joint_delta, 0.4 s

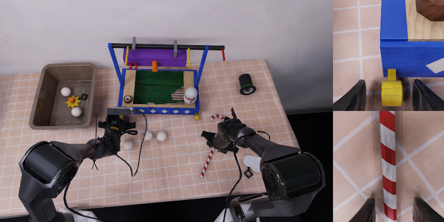R joints 11 92 -36 -3 36 46, 231 -262 16, 2 -1 -100, -54 -84 0, 29. L joints -36 113 -43 -48 -31 21, 389 119 23, 76 -7 -64, -9 -100 -1, 40. Camera 4 -29 856, 43 -5 -90, -8 -100 2

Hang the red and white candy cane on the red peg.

R466528457519525450501 L500500500500500500499
